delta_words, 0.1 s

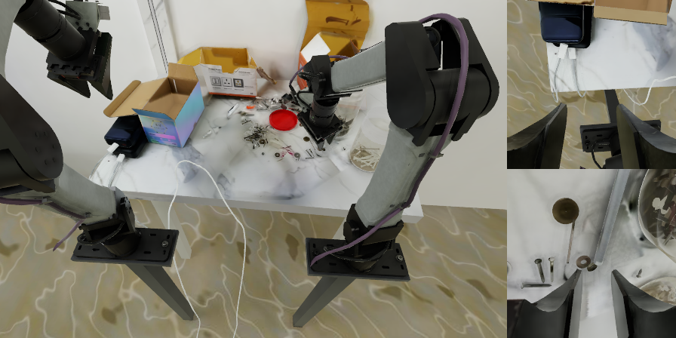R 212 543 532, 12 93 35, 85 -28 44, 27. L -314 333 465, 7 89 45, 99 -1 -14, 46. Camera 571, 2 78 62, 100 -2 0

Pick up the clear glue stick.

R left 6 up 7 away 19 tipaway 4 ccw 3 tipleft 1 open 1 L right 0 tipaway 0 close 1
